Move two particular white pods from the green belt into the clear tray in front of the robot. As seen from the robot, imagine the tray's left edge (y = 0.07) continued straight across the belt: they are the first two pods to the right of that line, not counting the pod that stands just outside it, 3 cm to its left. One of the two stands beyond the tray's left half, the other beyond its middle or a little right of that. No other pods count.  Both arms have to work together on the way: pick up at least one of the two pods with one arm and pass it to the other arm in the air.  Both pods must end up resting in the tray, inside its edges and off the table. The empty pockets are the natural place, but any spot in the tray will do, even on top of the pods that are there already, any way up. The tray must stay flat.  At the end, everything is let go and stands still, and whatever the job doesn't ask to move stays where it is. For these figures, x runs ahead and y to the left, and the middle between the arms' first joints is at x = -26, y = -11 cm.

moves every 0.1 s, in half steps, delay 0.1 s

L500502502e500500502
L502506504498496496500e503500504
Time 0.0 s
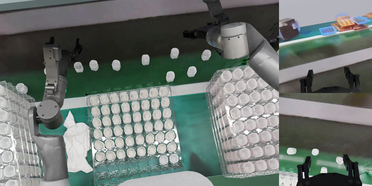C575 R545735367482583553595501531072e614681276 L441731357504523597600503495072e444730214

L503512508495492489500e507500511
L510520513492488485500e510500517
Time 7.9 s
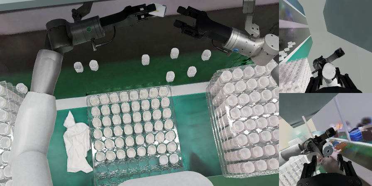C575 R523691355407481530522534591047e620688265 L509691360596491527496402483029e431700265

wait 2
R481500510
R461504520
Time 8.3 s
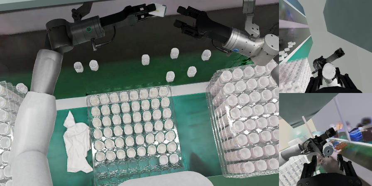C575 R523691355407480530522534591047e619688265 L509691360596492527496401483029e431700266

R454504517
R458504511 Le477482503
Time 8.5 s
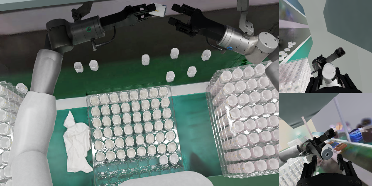C575 R519691357407480530522534591047e617689267 L509691360596492527496401483029e431700266

R469502506 Le473478503
R479502504 L498506498
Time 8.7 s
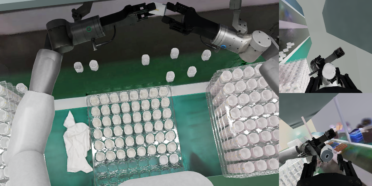C575 R515691358407480530522534591047e615690269 L509691360596491528496401483029e429699266

R492502503500500498475
R496502500500500498475
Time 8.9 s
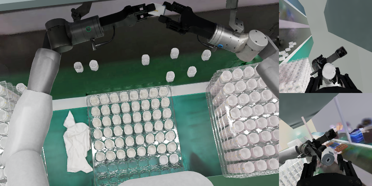C575 R513691359407480530522534591042e614691270 L509691360596492528497401483029e428698266

R498504500498500498484
R498502498498498500492
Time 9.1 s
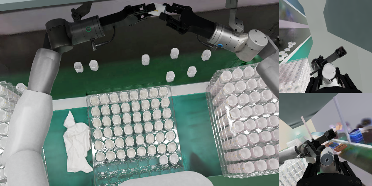C575 R513691359407480531523534591030e614691270 L509691360596492528496401483029e428698266

R498502498500498500492
R498502498500498500493
